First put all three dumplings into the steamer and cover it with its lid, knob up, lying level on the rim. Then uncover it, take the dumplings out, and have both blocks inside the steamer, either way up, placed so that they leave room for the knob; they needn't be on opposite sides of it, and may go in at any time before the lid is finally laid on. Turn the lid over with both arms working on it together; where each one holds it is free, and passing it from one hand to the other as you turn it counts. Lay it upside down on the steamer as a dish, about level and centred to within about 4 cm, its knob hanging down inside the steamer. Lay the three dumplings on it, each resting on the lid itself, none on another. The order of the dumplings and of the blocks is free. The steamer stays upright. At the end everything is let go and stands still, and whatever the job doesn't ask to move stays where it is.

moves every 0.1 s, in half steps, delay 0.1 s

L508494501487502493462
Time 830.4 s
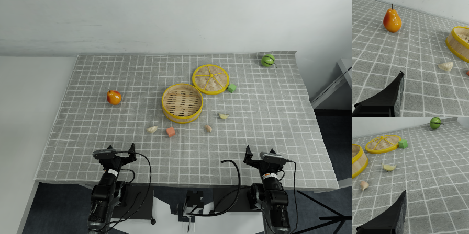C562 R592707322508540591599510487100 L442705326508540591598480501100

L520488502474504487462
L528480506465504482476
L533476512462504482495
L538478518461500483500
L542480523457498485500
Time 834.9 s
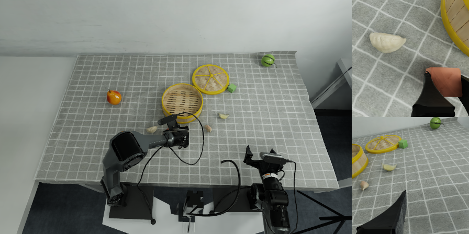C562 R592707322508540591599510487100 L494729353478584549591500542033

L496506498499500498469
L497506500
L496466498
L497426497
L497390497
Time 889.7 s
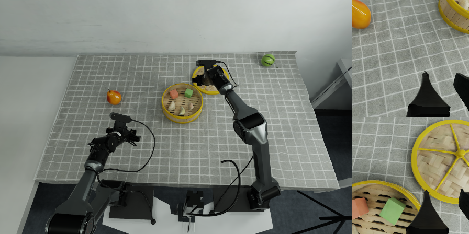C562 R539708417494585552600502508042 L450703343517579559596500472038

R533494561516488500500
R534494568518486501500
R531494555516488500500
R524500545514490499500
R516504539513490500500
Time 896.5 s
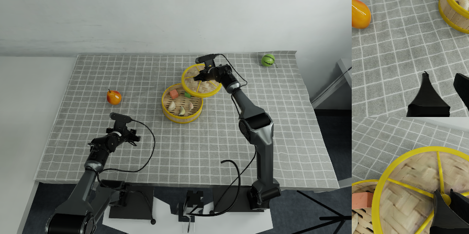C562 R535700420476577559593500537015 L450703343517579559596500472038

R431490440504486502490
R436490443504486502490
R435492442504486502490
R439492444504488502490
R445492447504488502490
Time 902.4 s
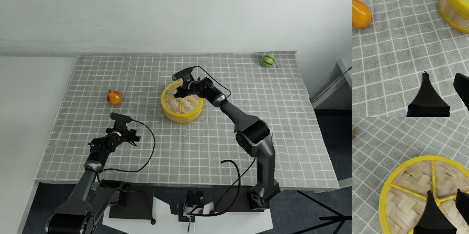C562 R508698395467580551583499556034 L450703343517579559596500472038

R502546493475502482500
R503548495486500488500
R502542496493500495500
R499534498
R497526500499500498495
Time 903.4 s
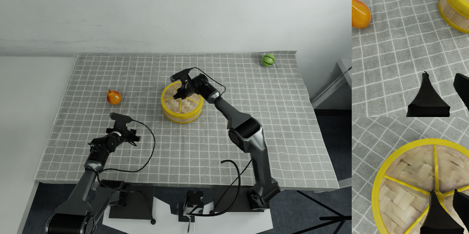C562 R509705395475588541584498555025 L450703343517579559596500472038

R497510500500500500494
R500508500499500498494
R500504500497500500494
R502502499500500500494
R502498499500500500494
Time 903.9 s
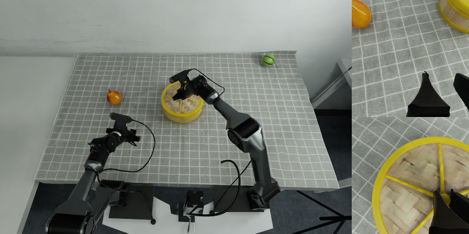C562 R508707394475588541583498555015 L450703343517579559596500472038

R500496500500500500495
R500496500500500500495
R500496500500500500507
R502480499
R502464499
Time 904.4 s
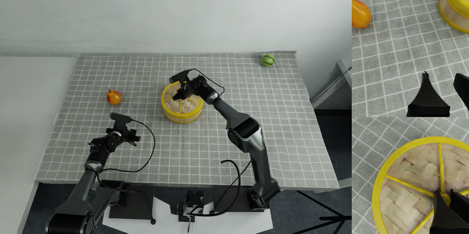C562 R508707394475588540583498555015 L450703343517579559596500472038

R502444499
R500428500
R500444500
R499468498
R499488498
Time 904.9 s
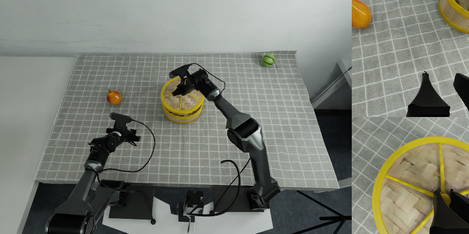C562 R508698394476588540583498555015 L450703343517579559596500472038

R499492498
R498492501
R498490501
R498490501
R498494501
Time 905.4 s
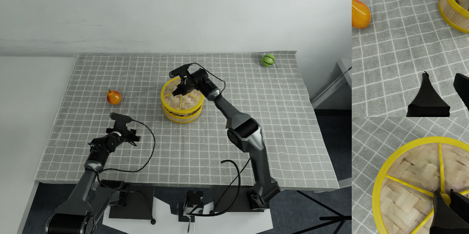C562 R508697394476588540583498555015 L450703343517579559596500472038

R500496500
hold
hold
R529500495500504500490 L523502512494498499519
R560500488500508500490 L546504525490496500519
R555498492501508502490 L541500526493496501510
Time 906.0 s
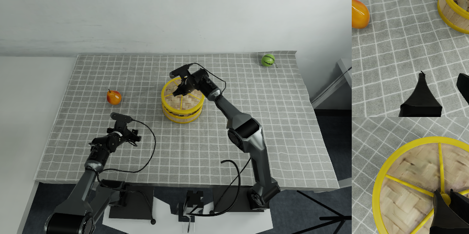C562 R510697393477589539583497555015 L452703344518580558596499472051

R563494496504510505490 L545500533493494503500
R569494493504512505490 L556504537490496503500
R581496489504512505490 L567502541488494502500
R557496495504510502490 L547504529491496502500
R559496496504508502490 L546506525490496503500
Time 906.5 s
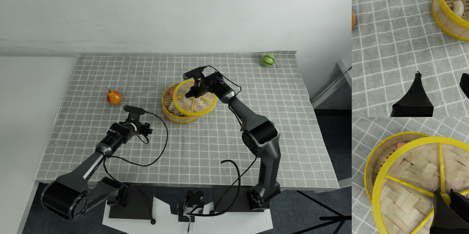C562 R525697390479589541587498549015 L463704351515584553597499475056

R566496493504510502490 L553508527488496504500
R580498487503512503490 L564508535485496504500
R562498494503510503490 L546506525490496503500
R561498492504510505490 L546508525488496504500
R567498490504510505490 L553508527487496506500
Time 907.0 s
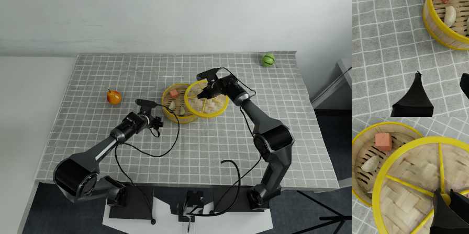C562 R539697388482589543590498543015 L473705357513587547597498477056

R580498487503512503490 L563510534485496507500
R559498494504508502490 L546508522488498504500
R558498492504508502490 L545508521488498504500
R567500490504510502490 L551508526488496504500
R581500486503512503490 L565508530485496504500
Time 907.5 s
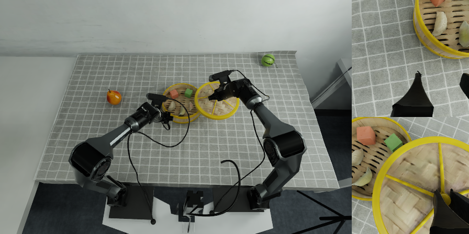C562 R552696385484588544593498537015 L484706363509591541598499479056

R561500492503510503490 L546508519488496504500
R561500492504510502490 L548508518487496503500
R564500490504510502490 L552508520485496504500
R570500488504510502490 L558508525485496504500
R562500491501510502490 L549508517487496503500
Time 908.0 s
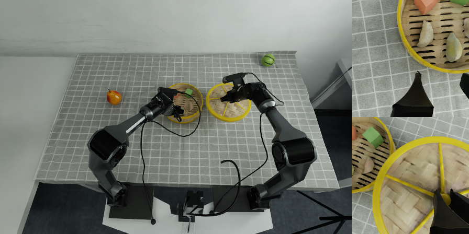C562 R566696382487588546595499531015 L495708370507594534598500481056

R549500494501508502490 L541508513490496503500
R541500493501508502490 L536506510490496503500
R535502492501506502490 L533506509490496503500
R531502493 L528506506491498502500
R525502496501504502490 L524506504491498502500
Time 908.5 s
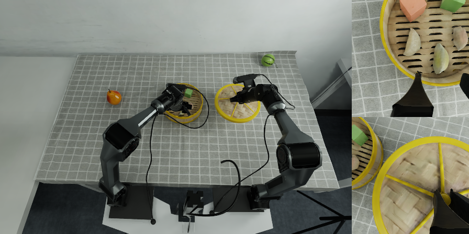C562 R576696381489588546597499526015 L503709374505596529599500483056

R522502495 L521504501494498502500
R519502495501504502490 L520504499494498502500
R519502495 L518504501494500502500
R517502496501504502490 L518504501494500502500
R513502497 L514504499494500502500
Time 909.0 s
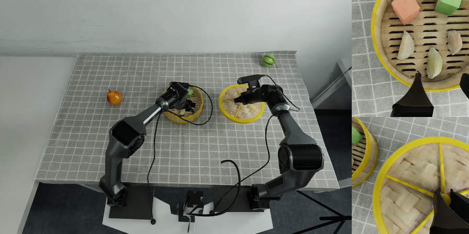C562 R580696380489588547597499525015 L506709376505596526599499484056

R509502498 L510504497
R504502499 L508502494
R503502500 L505502493
L504502492
R503502500 L504502492
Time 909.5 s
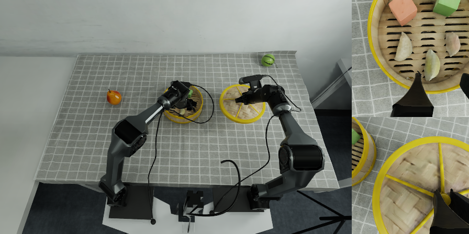C562 R581696380489588547597499524015 L507709377504597525599499485056

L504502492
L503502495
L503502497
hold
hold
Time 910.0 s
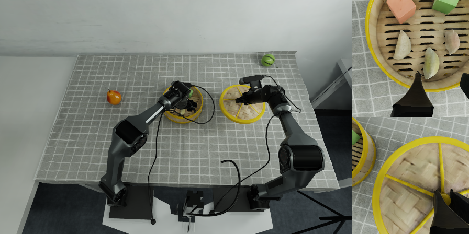C562 R581696380489588547597500523015 L508710376504597524599500484056

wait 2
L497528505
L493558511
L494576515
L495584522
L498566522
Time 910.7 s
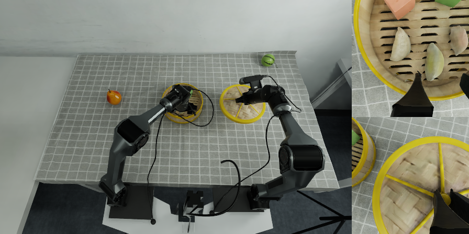C562 R581696380489587547597500523015 L508718376503597523599500483056

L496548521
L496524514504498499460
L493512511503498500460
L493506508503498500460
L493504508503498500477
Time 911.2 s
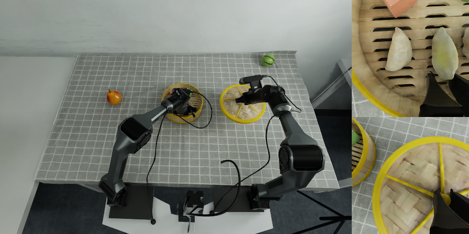C562 R581696380489587547597500523015 L508725378504597523599500483016

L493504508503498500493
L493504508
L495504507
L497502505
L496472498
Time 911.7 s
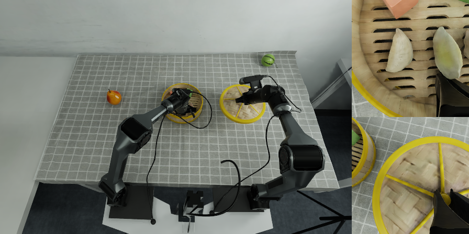C562 R581696380489587547597500523015 L508725378504597524599500484000

L495442491
L494414487
L495392484
L497418487
L500452490
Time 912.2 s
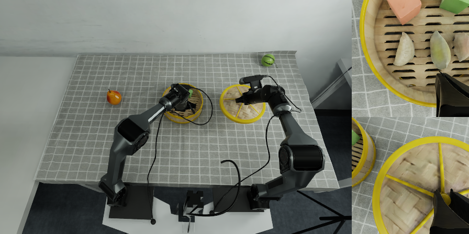C562 R581696380489587547597500523015 L507715378503597525599501486000

L502478490
L505486491
L507486492
L507486492
L505488493
L503490495
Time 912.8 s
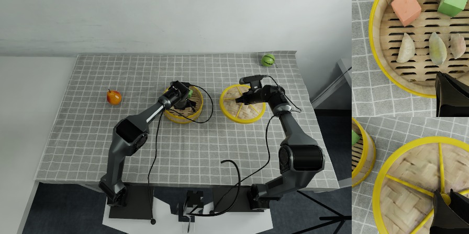C562 R581696380489587547597500523015 L506711378503597525599501485000

L503494497
L502496499
hold
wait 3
L499500493500500500540
L498500488500500500540
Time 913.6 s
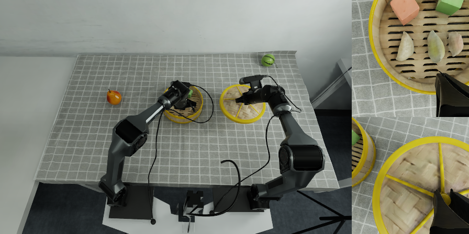C562 R581696380489587547597500523015 L507710377503597524599501485005

L497500487500500500540
L498506491500500500527
L497508497500498500513
L500508500
L501506502
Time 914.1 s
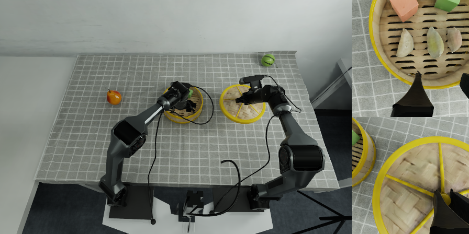C562 R581696380489587547597500523015 L506709375503597524599501484056

L501506502
L501506502
L498504501
hold
hold
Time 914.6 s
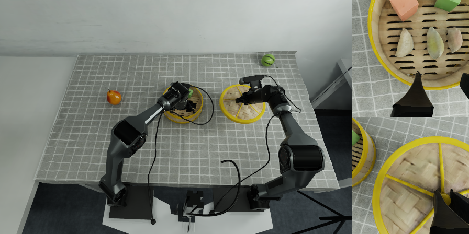C562 R581696380489587547597500523015 L507710375503597524599500485056

hold
hold
L505508519506486501495
L509518537512472498495
L513534548517466499492
L514548553517468499492
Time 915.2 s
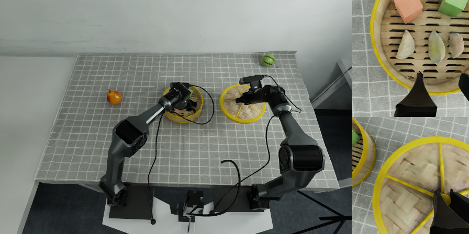C562 R581696380489587547597500523015 L507711377502596526600500491052

L510560548513480500494
L505566542507490499500
L502554532
L499544524
L495528517501498502495
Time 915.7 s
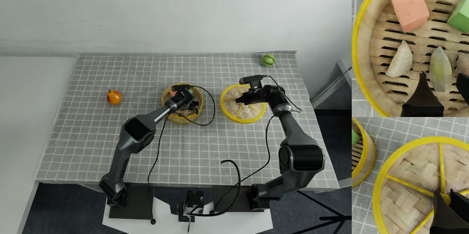C562 R581696380489587547597500523015 L510722384499594534600499504045

L493516511500498503495
L492510506500500503492
L492508506500500503492
L492506506500500503492
L492506506500500503492
